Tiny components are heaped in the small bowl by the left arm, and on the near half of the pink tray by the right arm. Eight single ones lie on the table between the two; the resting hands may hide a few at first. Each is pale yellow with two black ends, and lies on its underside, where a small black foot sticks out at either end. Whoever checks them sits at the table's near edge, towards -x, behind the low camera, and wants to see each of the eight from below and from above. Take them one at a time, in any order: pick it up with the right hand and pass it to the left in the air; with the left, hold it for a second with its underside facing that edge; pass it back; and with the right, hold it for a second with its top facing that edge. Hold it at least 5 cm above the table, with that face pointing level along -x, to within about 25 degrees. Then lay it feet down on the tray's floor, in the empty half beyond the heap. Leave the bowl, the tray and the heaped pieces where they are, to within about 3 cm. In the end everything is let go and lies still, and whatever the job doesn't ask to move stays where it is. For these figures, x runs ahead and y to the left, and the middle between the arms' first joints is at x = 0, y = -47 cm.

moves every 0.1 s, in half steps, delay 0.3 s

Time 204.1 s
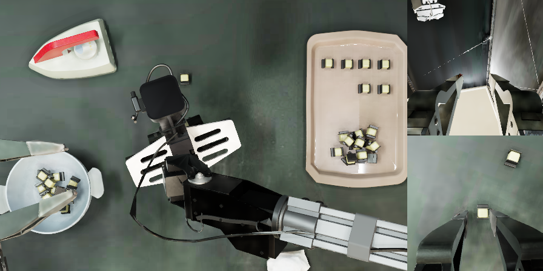C586 R491714267485589544593498537029 L472623250593467519480500598042

hold
hold
R500500500500500500470
R500500500500500500470
R500500500500500500484
R500500500500500500488
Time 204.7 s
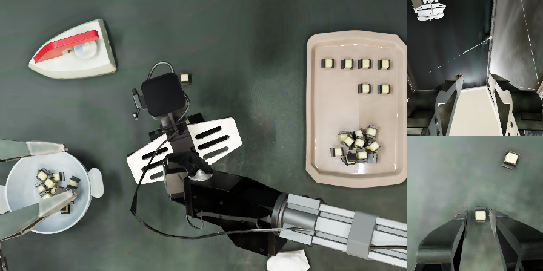C586 R492714268485589544593497537022 L472623250593467519480500598042

R500500500500500500488
R500500500500500500488
R500476500
R500452500
R519408497487504498490
R533370494478506496490
R557356491465512494490
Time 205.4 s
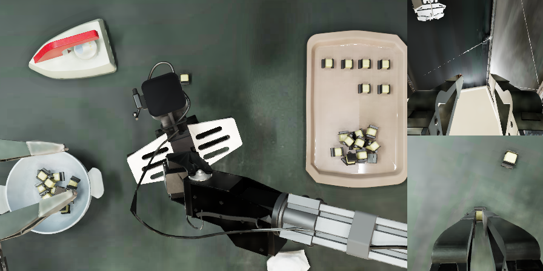C586 R492714268486589543593497536012 L472623250593467519480500598042

R570356490459514494490
R566354489462514494490
R556350487468510494490
R546350485473506495490
R539352483475506496490
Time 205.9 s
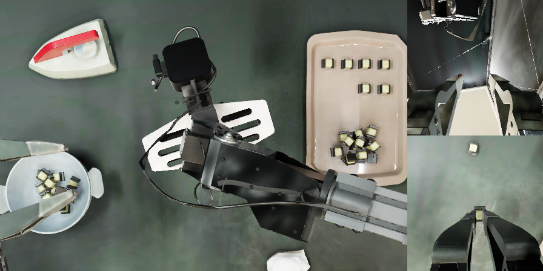C586 R503689266495597524595497530012 L472623250593467519480500598042

R532372487479504498490 L515518505493500498500
R530390491483504499490 L532538508485500498500
R521418494489502500490 L556568514473500495500
R516440494492500500490 L573588517463500493500
R506466495 L581598520459498491500
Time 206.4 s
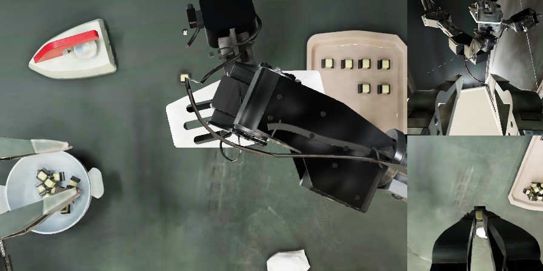C586 R513661264501600505597498524012 L473625250592467520480502598042

R502488496 L585596522461498490500
R497502497 L592588527462498489500
R497504497 L598578530464498487500
R497504497 L595548529473500492500
R497504497 L591516528483500494500
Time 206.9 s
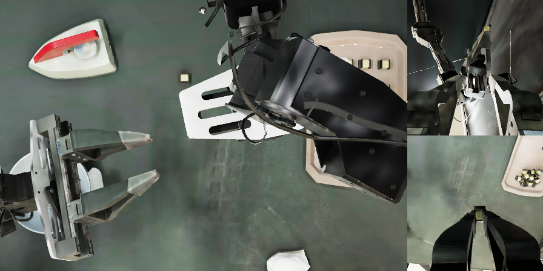C586 R516651263501600501597499522012 L490646254591471529480530593042

L571492524493500495500
L553480519
L540476514
L536474510
L529476508
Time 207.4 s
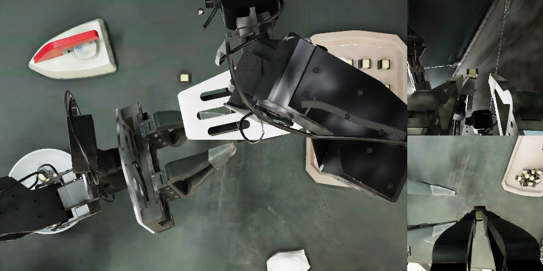C586 R516651263502600500597499523012 L509655261590472535481546587042

L524478505
L514478501
L506482497
L503482494
L500482494
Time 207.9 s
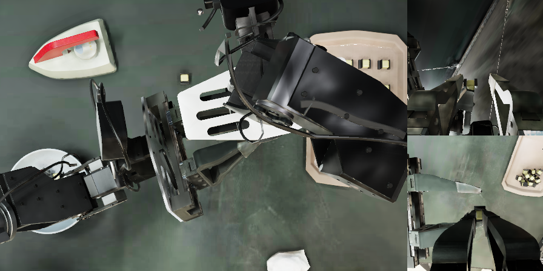C586 R515651263502600500597499523012 L516654263590473535481547586042

L499482496
L499482496
L500484494
L500484494
L500484497
L497486500
L499488501
L499494501
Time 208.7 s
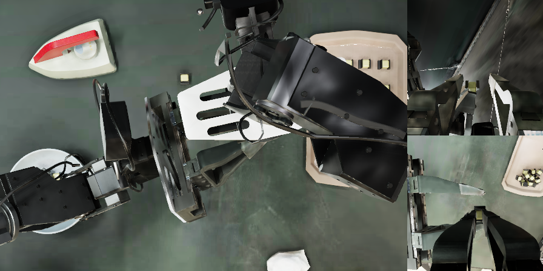C586 R515651263502600500597499523012 L517653263590472534481547586042

hold
hold
L499500501500500500466
L499500501500500500466
L499500501500500500479
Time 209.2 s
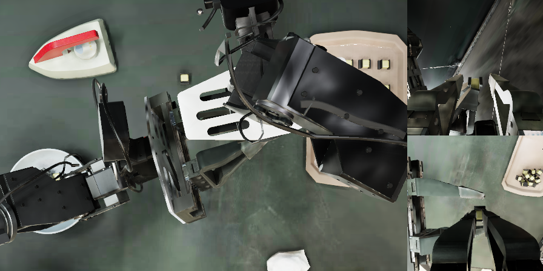C586 R515651263502600500597499523012 L517652263590471534482546587042

L500500500500500500492
L500502500500500500492
L500500500500500500492
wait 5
R501502501500500500519
R501502501500500500519
R501500501500500500514
hold
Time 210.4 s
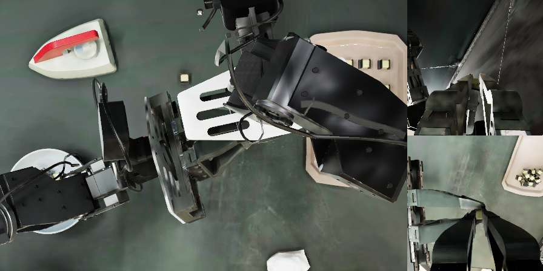C586 R515651263501600500597499523013 L517652263590471534482546587017

hold
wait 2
L502522490496500498490
L502544479492500500490
L498554480462506497490
L494560484434512499490
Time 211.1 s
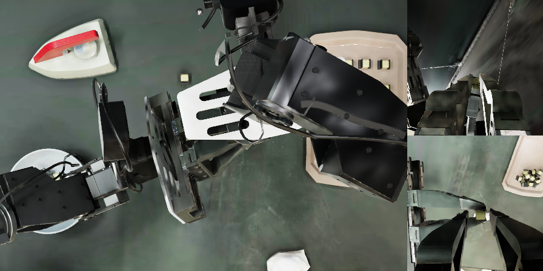C586 R515651263501600500597499524029 L517651263589471534482547587017

L487552495421514500490
L483536499419514498490
L483526499420514495490
L480526502421514497490
L480524505431512499490
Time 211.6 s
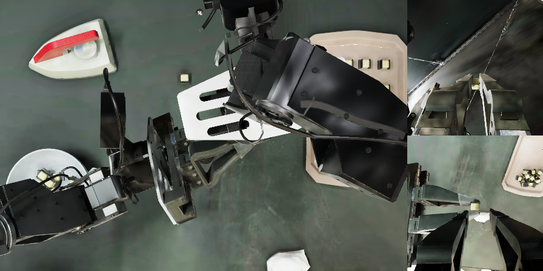C586 R515651263501600500597499524029 L516658260591481538491578562017

L481524509441510500490
L486522505457508501490
L488520505470504503490
L493518504484502504490
L494516505493500504490
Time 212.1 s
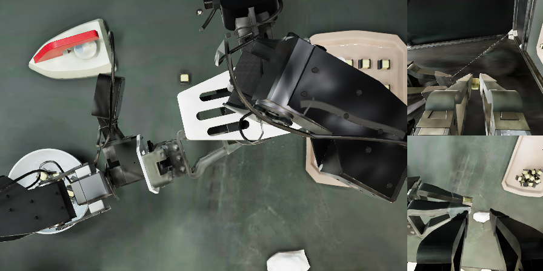C586 R515651263502600500597499524029 L513660260594496534500599510017

L494514505
L493514507
L494512505
L494512505
L496508504
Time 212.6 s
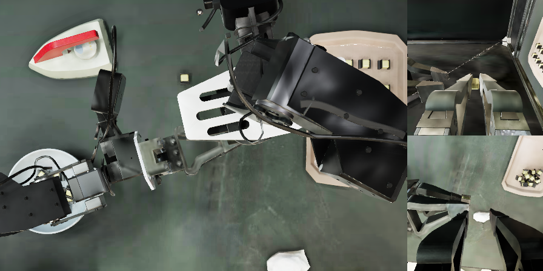C586 R515651263502600500597499524029 L512661259595499533500600500017

L496506504
L497504503
hold
hold
hold
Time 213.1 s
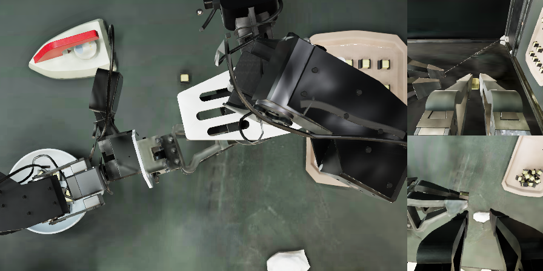C586 R515651263502600500597499524029 L512662260594501533499600500017

hold
hold
hold
hold
hold
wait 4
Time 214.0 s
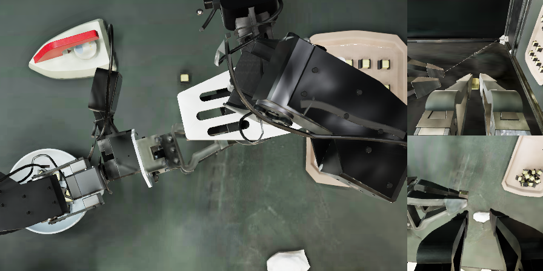C586 R515651263502600500597499524029 L511662260594501533499600500017

hold
hold
hold
hold
hold
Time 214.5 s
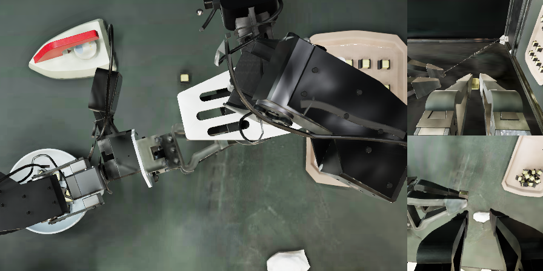C586 R515651263502600500597499524029 L511662260594501533499600500017

L501500501520498501490
L504498504538498503490
L505500509558496507490
L507510513568494508490
L507508513573494509490
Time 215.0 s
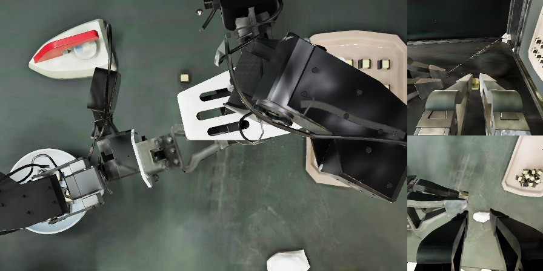C586 R515651263502600500597499524029 L511661261594498534499600508017

L508504517575494507490
L508502520576494509490
L508504520576494509490
L508502520576494506490
L508504520576496506490
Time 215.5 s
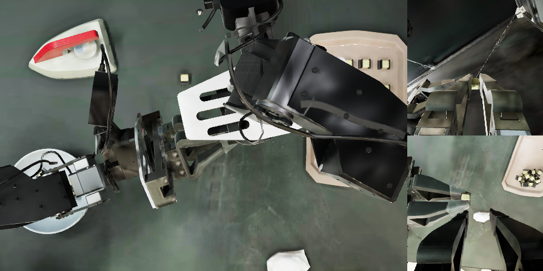C586 R515651263502600500597499524029 L512660262594485531492579561017

L506504519578496507490
L508504520576494509490
L506504519575494507490
L506504519575494507490
L506504519573496509490
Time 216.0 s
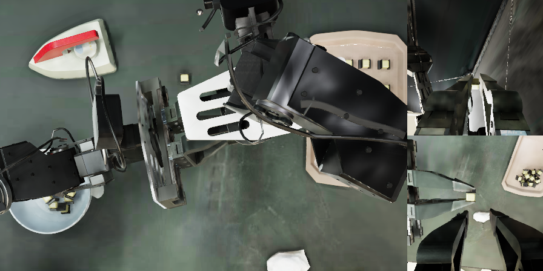C586 R515651263502600500597499524029 L514659264594474521486526595017

L508500517573496509490
L508490509555496507490
L507476499539498504490
L507472493517498504490
L505462493
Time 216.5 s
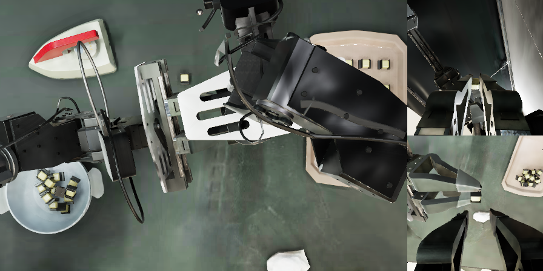C586 R515651263502600500597499524029 L515658266595471506483465592017

L505464493
L505470493
L505480493
L503486497
L501490499
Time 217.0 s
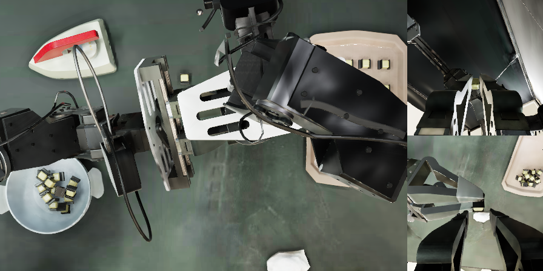C586 R515651263502600500597499524029 L516654266596473504483453587017

L501490499
L501490499
L501490499
L501492499
L501496499
hold
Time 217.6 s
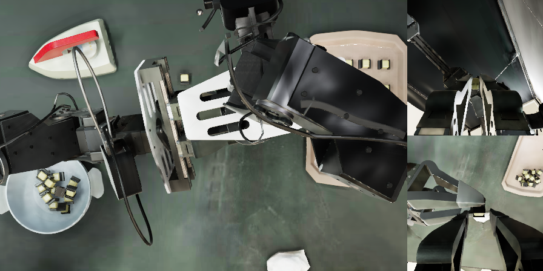C586 R515651263502600500597499524029 L516652265596473504483453586017

hold
hold
R500500500500500500470
R499502499500500500470
R500500500500500500484
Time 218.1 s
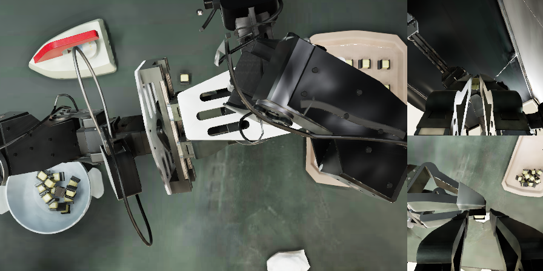C586 R515651263502600500597499524029 L516652265596472504483454587017

R500500500500500500488
R500500500500500500488
R500500500500500500488
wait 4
L500500503501500499526
L500500503501500499526
L500502503500500500519
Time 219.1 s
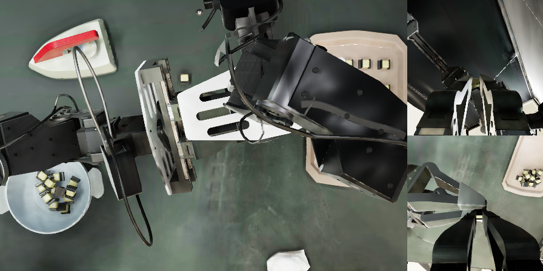C586 R515651263501600500597499524012 L516652265596472504483454587017

L500506500
L500506500
L500506503
L499506501
L476514500
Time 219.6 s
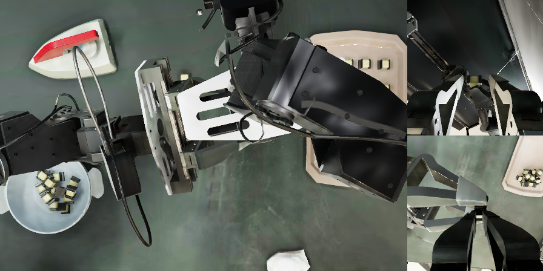C586 R515651263501600500597499524012 L516651265596471504483454587042

L450522499
R506508503514504501490 L406500489490500498500
R510516505530506503490 L373476483483498496500
R514522503552508506490 L368438469472498493500
R517530501566508507490 L379418460465498491500
R520536501572508507490 L390406454459498491500
R521538505575510507490 L396410457458498493500
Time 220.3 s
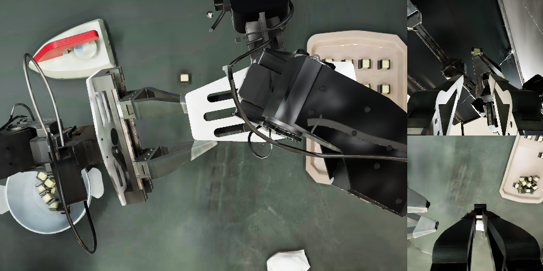C586 R517653265501599511598497520012 L501650262595471505483461591042

R521538508573510506490 L412424464463498496500
R522536509573508503490 L428442469469498499500
R518530508564504501490 L448466479476498500500
R514524506555502501490 L464482487482498501500
R510518505543502499490 L485500495489498502500
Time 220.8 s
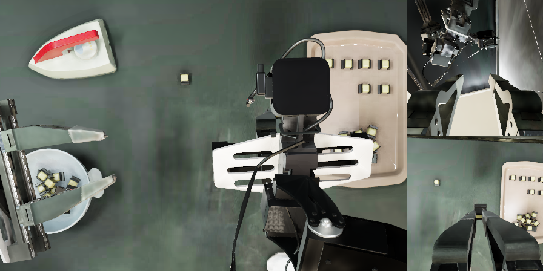C586 R523660266500580561600496505012 L478627252593466514481490598042

R507518502533502497490 L497512497496500504500
R503520500520500495490 L506520500497500506500
R499516499510498496490 L507522502497500506500
R496514498504498496490 L507520502496500504500
R496514498 L507520502
